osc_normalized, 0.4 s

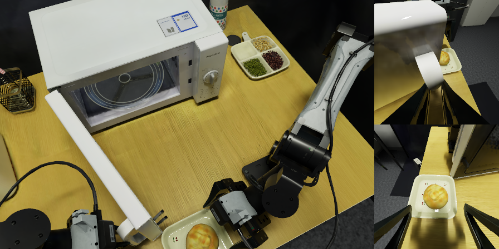R -78 -88 99, -7 76 -65, 100 9 0, 98. L -23 105 166, -15 -81 -57, -99 17 2, 23. Camera -133 16 716, 44 -20 -87, -42 -91 0

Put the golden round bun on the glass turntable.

[-0.047, 0.144, -0.125, 0.053, -0.001, -0.205, -1.00, 0.000, 0.000, 0.000, 0.000, 0.000, 0.000, 1.00]
